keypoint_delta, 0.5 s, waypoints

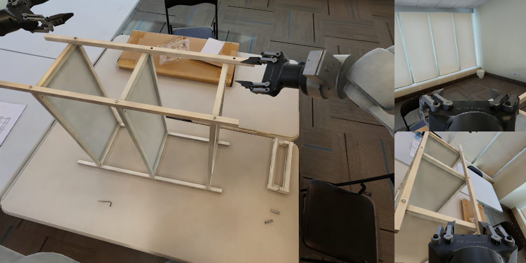R 109 407 438, -61 50 62, 27 -60 75, 46. L -357 334 612, 68 11 72, 71 11 -69, 93. Camera 1000, 0 84 54, 100 0 0

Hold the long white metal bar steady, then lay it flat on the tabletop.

R434493542500497502497502496 L515493517425538562518559458
